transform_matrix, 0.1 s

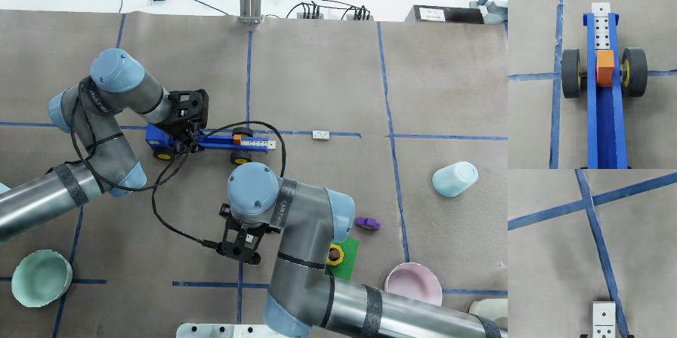R 339 -21 32, 0 0 -100, 28 96 0, 36. L 549 115 42, 0 -35 -94, -100 1 -1, 33. Camera 195 -22 807, 35 0 -94, 2 -100 1
right matrix: -0.961 0.277 0.002 0.339 0.277 0.961 0.002 -0.021 -0.002 0.002 -1.000 0.032; gripper: 0.036
left matrix: -0.015 -1.000 0.003 0.549 -0.938 0.013 -0.345 0.115 0.345 -0.008 -0.939 0.042; gripper: 0.033

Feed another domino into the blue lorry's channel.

right matrix: -0.961 0.278 0.002 0.339 0.278 0.961 -0.003 -0.023 -0.002 -0.002 -1.000 0.024
left matrix: -0.017 -1.000 0.001 0.549 -0.939 0.016 -0.345 0.115 0.345 -0.007 -0.939 0.042; gripper: 0.000
